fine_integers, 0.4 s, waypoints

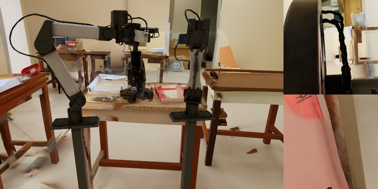R 257 -397 134, 24 -11 -96, -41 -91 0, 0. L 210 -43 387, 83 -56 -2, 3 8 -100, 60. Camera -873 83 413, 94 -12 -31, -13 -99 0
25722,-39679,13400,29864,-6467,4089,0,21023,-4268,38662,-7962,16705,-15626,6015

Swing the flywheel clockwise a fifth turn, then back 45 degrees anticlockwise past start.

25722,-39691,13395,29852,-6461,4106,0,20749,-4019,40186,-8015,16498,-16225,5245
